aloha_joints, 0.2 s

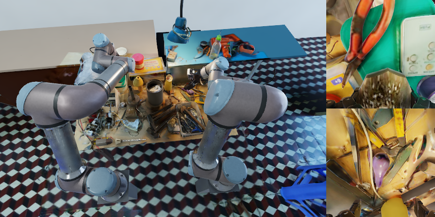R joints 74 -74 116 -139 -58 -67, 588 -188 97, 25 48 -84, -81 58 9, 87. L joints 78 -63 89 -135 -92 8, 741 261 156, 33 -11 -94, 34 94 1, 76. Camera -118 30 1006, 50 -3 -86, -8 -100 -1
[1.354, -1.102, 1.546, -2.359, -1.610, 0.138, 0.86, 1.284, -1.298, 2.033, -2.422, -1.016, -1.172, 0.99]

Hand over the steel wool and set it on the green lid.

[1.355, -1.093, 1.550, -2.368, -1.611, 0.140, 0.59, 1.280, -1.291, 2.029, -2.425, -1.016, -1.135, 1.00]
